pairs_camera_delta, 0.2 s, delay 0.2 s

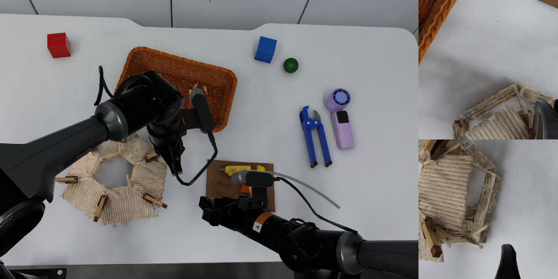R 12 131 741, -61 -18 77, 76 12 64, 50. L -84 15 745, -3 34 94, 32 89 -31, 6. Camera 862, 7 -38 -92

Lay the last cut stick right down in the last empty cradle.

R: position x=+0 y=+0 z=+0 | L: position x=-1 y=-3 z=+0 rotation rx=+0.2 ry=+1.1 rz=-0.6 grip=-6
